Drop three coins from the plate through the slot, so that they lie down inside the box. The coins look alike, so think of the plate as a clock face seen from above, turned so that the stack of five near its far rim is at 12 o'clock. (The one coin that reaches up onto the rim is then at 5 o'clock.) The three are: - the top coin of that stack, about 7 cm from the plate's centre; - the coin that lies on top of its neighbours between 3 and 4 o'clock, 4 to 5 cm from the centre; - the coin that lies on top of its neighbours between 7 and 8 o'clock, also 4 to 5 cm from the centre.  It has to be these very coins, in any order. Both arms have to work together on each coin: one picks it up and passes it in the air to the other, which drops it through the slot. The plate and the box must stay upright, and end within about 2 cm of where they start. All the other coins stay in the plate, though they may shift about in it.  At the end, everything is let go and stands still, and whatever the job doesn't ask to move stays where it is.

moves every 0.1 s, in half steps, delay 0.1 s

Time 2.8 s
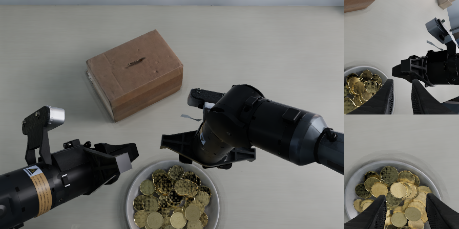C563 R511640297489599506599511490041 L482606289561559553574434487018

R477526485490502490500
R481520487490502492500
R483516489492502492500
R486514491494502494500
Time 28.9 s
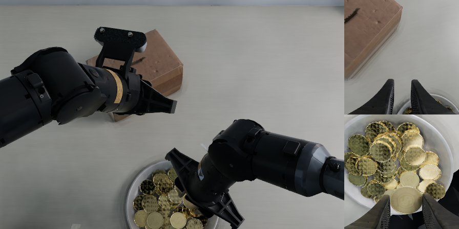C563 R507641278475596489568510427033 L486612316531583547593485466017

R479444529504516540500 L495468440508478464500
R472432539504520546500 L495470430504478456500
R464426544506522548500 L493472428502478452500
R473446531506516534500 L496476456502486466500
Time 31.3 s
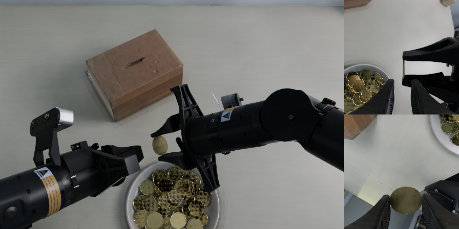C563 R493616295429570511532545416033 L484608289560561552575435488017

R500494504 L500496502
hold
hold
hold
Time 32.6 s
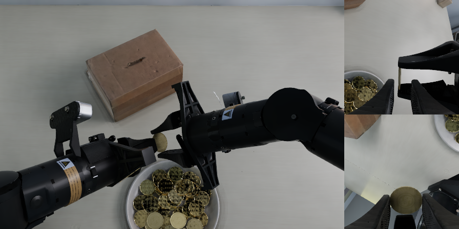C563 R493615296429569512530546416033 L489610293562559552574434486017

L513518513
L513518513
L511516512
L506512508
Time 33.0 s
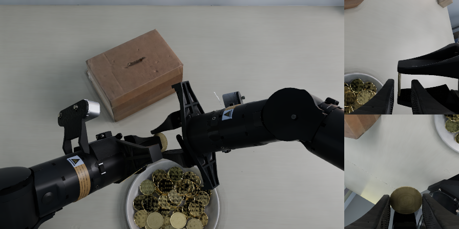C563 R493615296429569512530546416033 L491612295562559552574434486017

L502510506
L500508504500498502483
L500510504500498502483
L502508504
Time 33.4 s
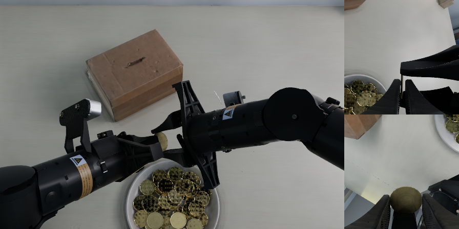C563 R493615297429569513530546416033 L491613296561559553575435487000

R498502496 L504504502
R498502496 L504504500
R498502496 L504504498
R498502496
R498502496
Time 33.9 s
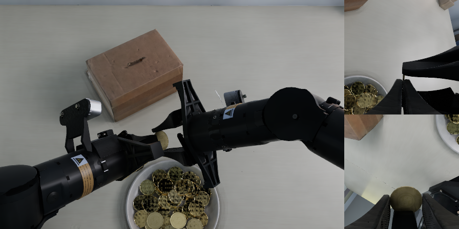C563 R494615297429569513530546417033 L491613296561559553575435487000

hold
hold
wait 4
R498500498498498502508
R498500498498498502508
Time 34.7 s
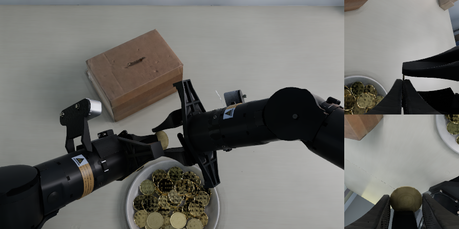C563 R493615297429569513530546416035 L491613296561559553574435487000

hold
R504504504 L496498502
R504504504 L496498504
R504504504 L496498504
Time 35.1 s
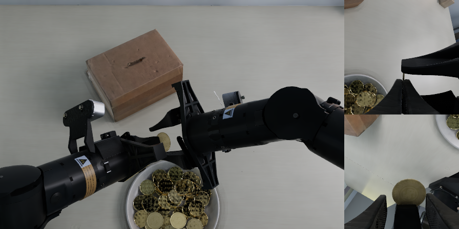C563 R493614296428568512529546416040 L492614295561559553574435487000

R526486497502500496500 L495496526504498510500
R548468490 L492494548511496520500
R565450487502498496500 L493492562513494527500
R563472475503488488500 L487496575514494535500
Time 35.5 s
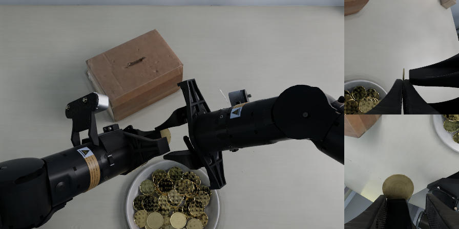C563 R498611295429569511531545416040 L492612301557561555579441484000

R553500468505478478500 L482498585514496543500
R535510474503482480500 L483502563510498534500
R527526479507480478500 L481506561506502536500
R523538477507476474500 L479508571504502540500
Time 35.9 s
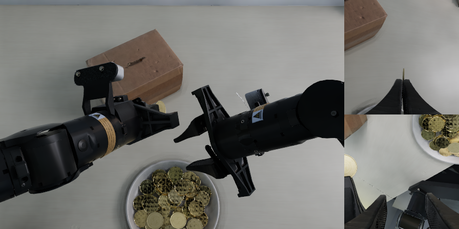C563 R504612290435576504543541420040 L491612311545566560588457480000

R517528483507480480500 L482506555501502532500
R517538479505478478500 L480510555497506532500
R515546477505474474500 L477514563496510536500
R511554475507468468500 L473518573492518542500
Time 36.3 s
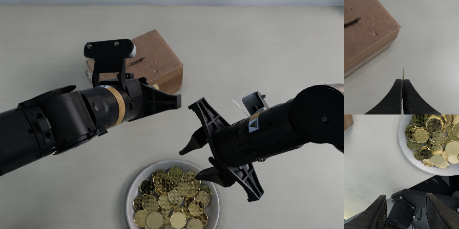C563 R507617287444583500557538427040 L489613321534573559594475477000

R509558474506466464500 L473522573490522544500
R503556478508466464500 L473524571486530541500
R495552482510468465500 L475524567484532535500
R485548485511468467500 L477524563483538529500
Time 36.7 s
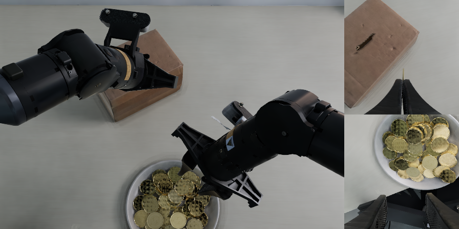C563 R507627282461592493577528442040 L485616334523583551594496465000

R477548485513468467500 L479524559483540525500
R469548483515468469500 L481522557483544519500
R463548484517468469500 L482520555485546513500
R457546482519468471500 L482516553486548507500
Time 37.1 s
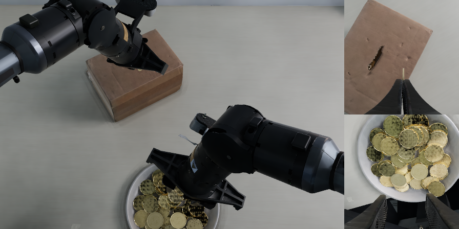C563 R503635279480598493590516461040 L482620345521590538583504444000

R453546482521468473500 L484514549488550503500
R455546480521470477500 L486514543492548500500
R461544482519476481500 L488512535496542496500
R469538483517480485500 L489510529498534496500
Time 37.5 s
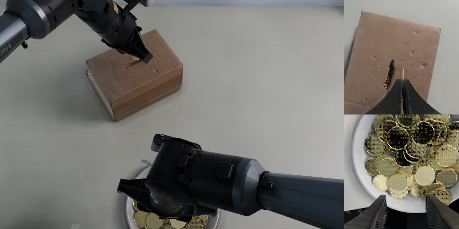C563 R495644274495600500598505480040 L479623355528592526565502424000

R480522493514488491500 L495504516498522496500
R486520501510494496500 L496508508498512496500
R490520504508498500500 L498512502498508496500
R490522504506498500500 L498514502498504496500
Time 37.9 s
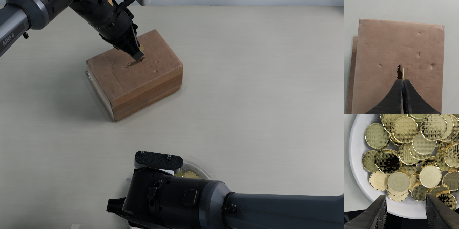C563 R493649272502600505599499488040 L478626358532592522555501416000

R492522504 L498516502498504496500
R496522504 L496516502
R498520504 L496518500
R498522502504498500500 L496518500498500496500
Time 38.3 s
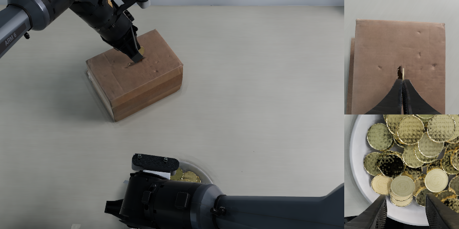C563 R491652272501600506599499489040 L478628359533592521552500415000

R498522502 L496516502
R500516502 L496512502
R502510504 L498508500
R502506504 L498504498
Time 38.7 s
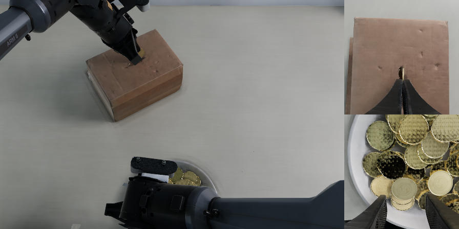C563 R491654272501600507600499490040 L478630359534592521552500415000

R502504504 L498504498
R504504504 L498504498
R504504504 L498504498
R502504502 L498502498
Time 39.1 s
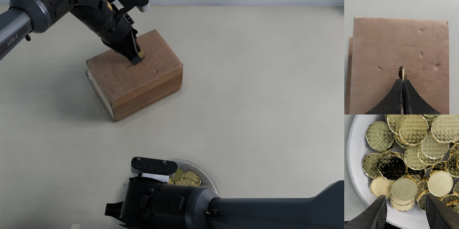C563 R491655272502600507599499490040 L478630359534592521552499415000

hold
hold
hold
L498502500
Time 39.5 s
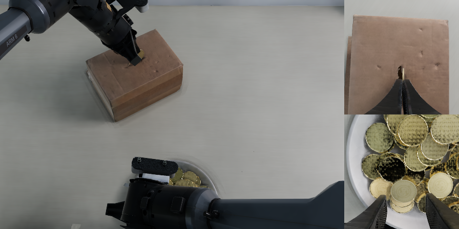C563 R491655272501600508599499490040 L478630359535592520553498415000

L496502502
L496504502
L498504502
hold
hold
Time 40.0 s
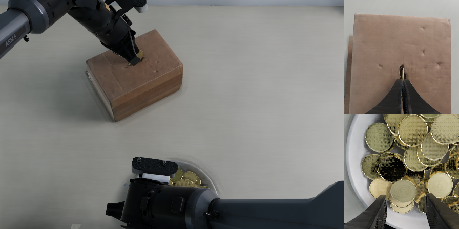C563 R491655272501600508599499490040 L477631359535591520553499415000

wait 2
R498514502 L500506500
R496526504 L500510500
R494532504 L500512500
R496528504 L500510500
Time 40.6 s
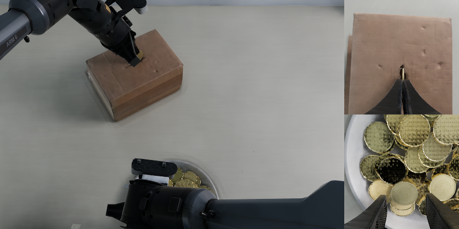C563 R491658272502600508600499490040 L477632359535591520553499415000

R496522504 L500510500
R498518504 L500512500
R498518504 L500512500
R500512502 L502508500
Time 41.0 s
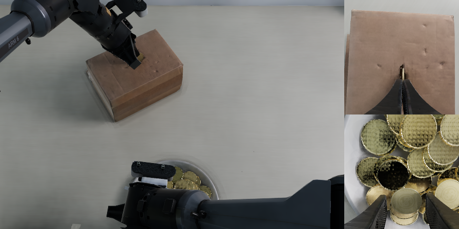C563 R490662272502600508600499491040 L477634359535591520553499415000

R500506502 L502510500
L502514500
L502514500
L502508500
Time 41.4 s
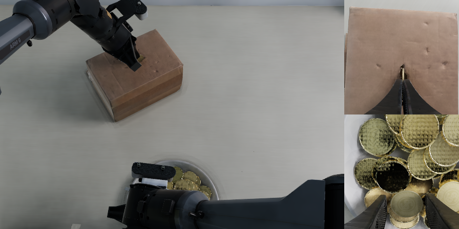C563 R490663272501600508600499491040 L477636359535591520553498415000

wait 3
R500502504
R500502504
R500502504
R500500504
hold
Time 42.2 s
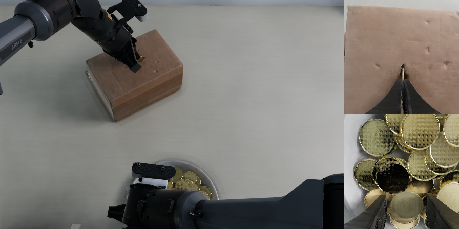C563 R490663273502600508600499490040 L477636359535591520553498415000

hold
hold
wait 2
R500500500500500498490 L500500500500502500518
R500500500500500498490 L500500500500502500518
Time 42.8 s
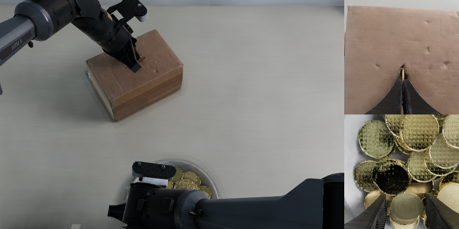C563 R490663273502600508600499490036 L477636359535591520553499415006

R500500500500500500495 L500500500500502500511
hold
hold
hold
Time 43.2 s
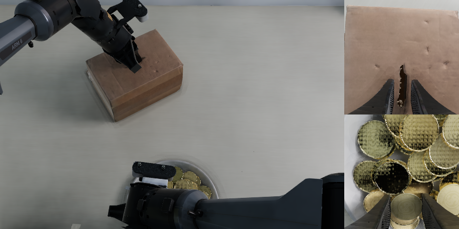C563 R490663273502600508600499490032 L477636359535591520552499415017

hold
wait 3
R500474498 L505458486500492500500
R500450496 L513418471498484502500
R510430500494506504500 L520414451500472502500
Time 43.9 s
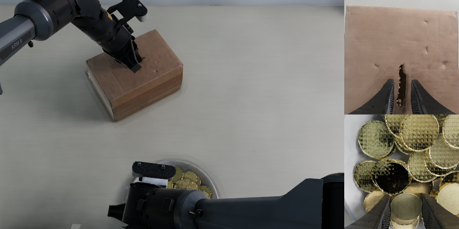C563 R490662273502600508599499490032 L478635358535592520554498416017

R520418503488512511500 L525422435502466502500
R524428503484514511500 L521448437502468502500
R530442505483518515500 L517466435502464500500
R538456504481522517500 L513468433506462496500
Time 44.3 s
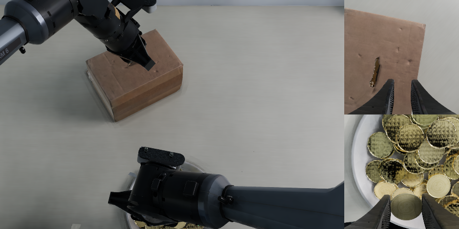C563 R492651275496600504599504483032 L482623348530592524566498425017

R538466504481520515500 L511468439508466496500
R534466504483522519500 L509466438510466492500
R532464505483524523500 L509464434511464487500
R526468503485522521500 L505468444511468487500
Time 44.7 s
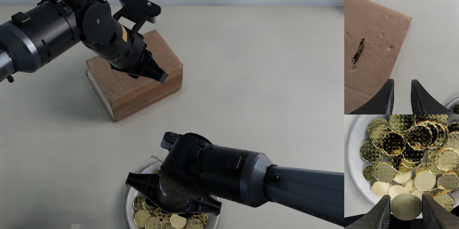C563 R498645277488599495595510470032 L485618337526591531579498439017

R518466507487522525500 L505466442511468483500
R514462509489526529500 L503466434513466479500
R510466508493522524500 L501472444511472479500
R507464512493524526500 L499472442511472475500
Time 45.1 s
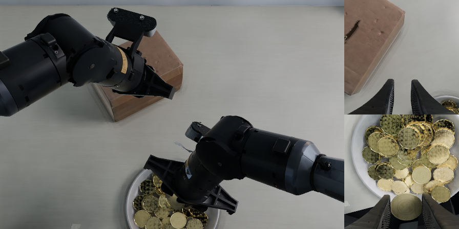C563 R502640279475596491588519456032 L486614325527587540589494454017

R503460516493526530500 L499470436511474469500
R501466514495522526500 L500476450509478476500
R493462516495524528500 L500476446507480470500
R487456523493528530500 L497476436506480464500
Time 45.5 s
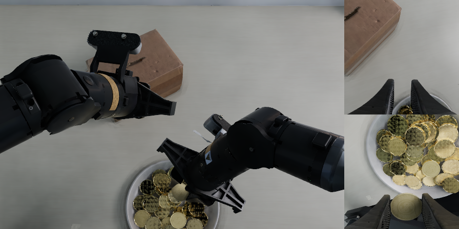C563 R503635281461592492578528444032 L486611315531582548593484467017

R479448531494534534500 L495476424504478456500
R472442535494536536500 L493478424502480452500
R468442537496536536500 L493482432500484454500
R470446535495532532500 L493486442498488458500
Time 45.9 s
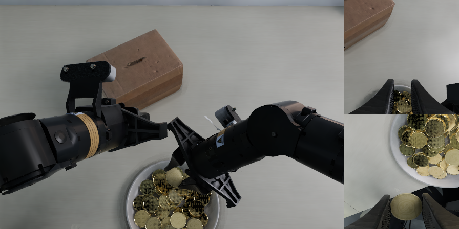C563 R500628287445584498560538430032 L485608302542573553591464478017

R473450533497528526500 L494488452496492464500
R483464521499518518500 L497490472499496476500
R485464519499516516500 L497494478499498480500
R485464521501514516500 L499496478499500482500
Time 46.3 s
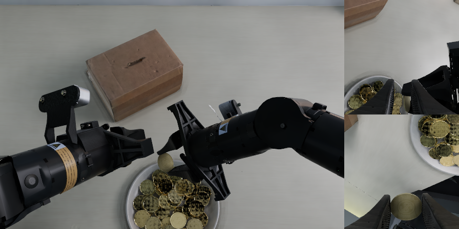C563 R496623291436577504546542421032 L484607295552566554584447485017

R487464521501514516500 L497496478499500484500
R487464519501514516500 L497496480499502486500
R489466517501512514500 L497496482499502486500
R489466517501512514500 L499496484499502488500
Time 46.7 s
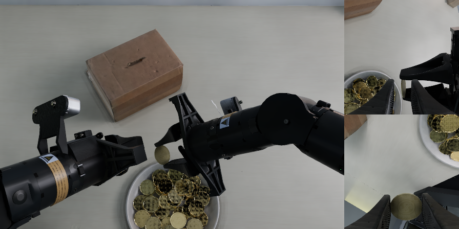C563 R495620293433574507539543419032 L484607292556564553580441487017

R489468517501512514500 L499496484499502488500
R491468516501510514500 L499496484501502488500
R493472512501508512500 L497498488502502492500
R494476508502506508500 L500498494504502494500
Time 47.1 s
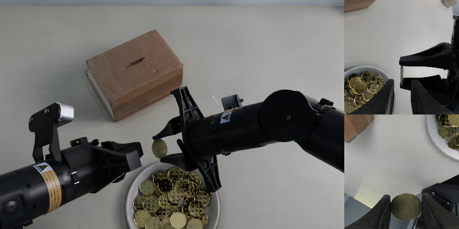C563 R494618295431571510533544416032 L484607290559562552577437489017

R494480504504502506500 L500496498
R494480504504502506500 L500496498
R496482504504502506500 L500496498
R496482502504502506500
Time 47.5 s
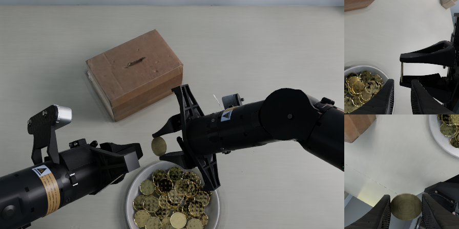C563 R494617296430571510532544416032 L484607289560561553576436489017

R496484502
R496490500
R496496500
hold
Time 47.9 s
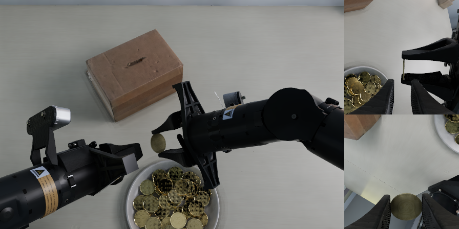C563 R493615296429569512530546416032 L484606289561559553575435487017

hold
hold
hold
L512510509
L523518517
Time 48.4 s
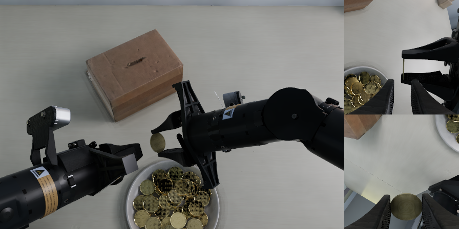C563 R493615296428569513530546416032 L484606289561559553575435486017

L527522519498500502500
L525526521
L519524521
L517518519
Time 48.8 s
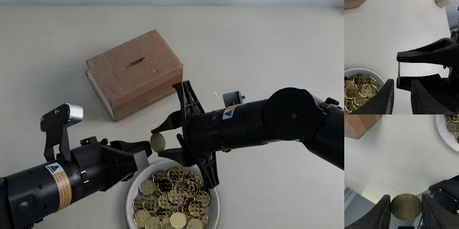C563 R493615296428569513530546416032 L487608291562559552574434486017

L515516517
L513514515
L511514516
L511514516
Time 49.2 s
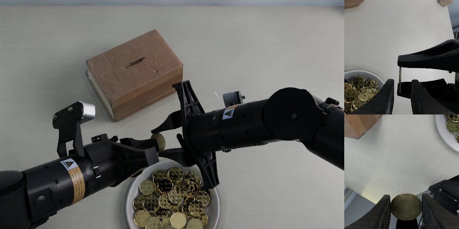C563 R493615296428569513530546416032 L490611293562559552575435486017

L511514514
L506512510
L502508508
L500506508500498502483
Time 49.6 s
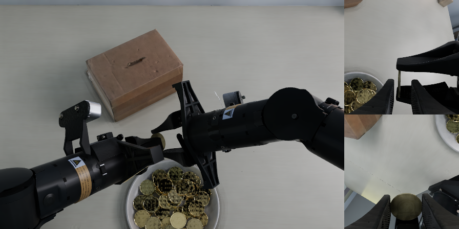C563 R493615296428569513530546416032 L491612294562559552574435486017

L500508508500498502483
L502506506498498502495
L504502504
L504500502
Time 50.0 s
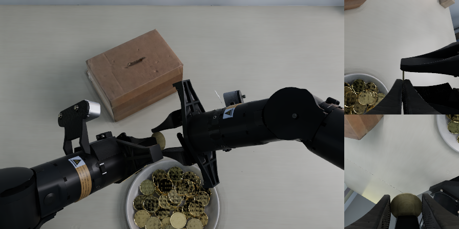C563 R493615297428569513529547417032 L491612295561559553575435486000

R500500496
R500500496
R500500496
R500500496
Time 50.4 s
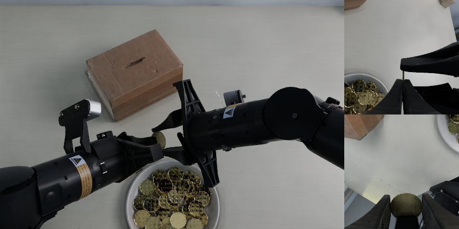C563 R493615297429569514529547417032 L491612295561560553575436487000

R500500494
R498500494
R498500496
R498500496
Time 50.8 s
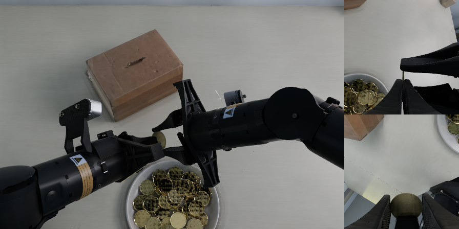C563 R494615297429569514529547416032 L491612295560560553575435487000

R498500496
R500500498498498500509
R500500498498498500509
R500500500500500500505
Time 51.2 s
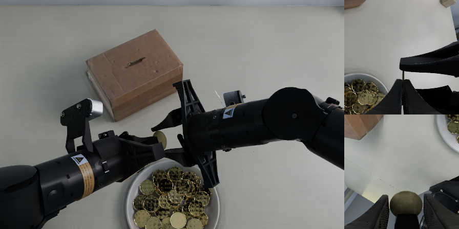C563 R493615296428569512530546416038 L491613295560560552575435487000

R502502506 L496502500
R504502508 L496502500
R504502508 L496502500
R526482505 L495498530507498514500
R548462498 L493496558513498527500
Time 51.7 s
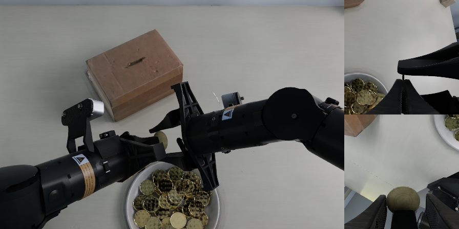C563 R493614296428568512530546416041 L492612296560560552576436486000

R544462494 L493496556513498527500
R549460482 L483504565512496534500
R555454482 L483506571512498540500
R548460488 L489504557509500532500
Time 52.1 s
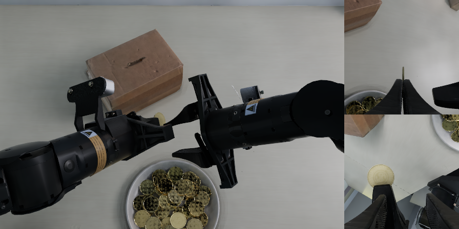C563 R500608295428568513529546416041 L491611305551565557584449483000

R530478491 L487506559506504536500
R514494495 L481510569504506542500
R508498498 L480514579502512548500
R506498498 L478516579498516548500
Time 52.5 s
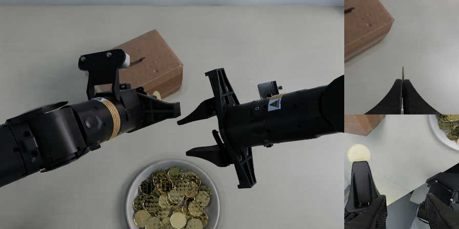C563 R504604294428568512529546416041 L490612316538571558592467479000

R504498498 L475520577494522546500
R504498500 L475522573490526544500
R504498500 L477526569488530539500
L479526567486534535500
